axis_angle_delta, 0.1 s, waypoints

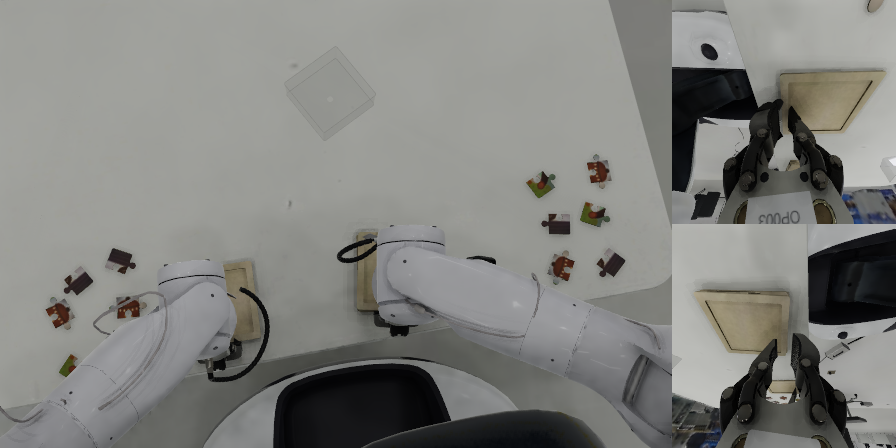R 340 -61 37, 3 0 -100, -99 17 -3, 19. L 340 182 14, -1 0 -100, 100 -3 -1, 6. Camera 131 59 1392, 24 -4 -97, -18 -98 0

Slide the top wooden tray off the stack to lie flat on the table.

right position: 0.1 -0.1 0.0; rotation: 0.10 -0.16 -0.98 0.3; gripper: 1.8
left position: 0.4 -0.1 0.0; rotation: -0.17 -0.91 -0.38 0.3; gripper: 0.4
